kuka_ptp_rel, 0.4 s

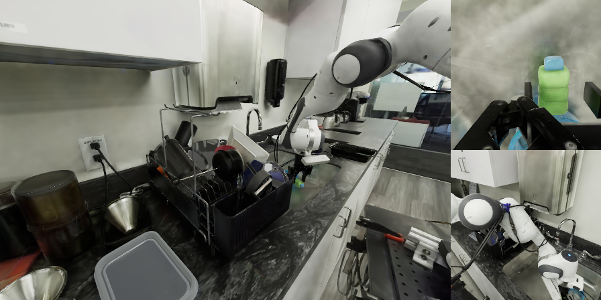R joints -21 60 -22 -97 39 150 -28, 462 -440 -92, 0 -1 -100, 65 76 -1, 60. Camera 305 480 402, 54 -77 -34, -82 -58 -1

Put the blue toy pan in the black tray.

PTP_REL {A1 -0.33, A2 0.04, A3 0.26, A4 0.09, A5 0.14, A6 0.03, A7 -0.44}
GRIP(55.7)
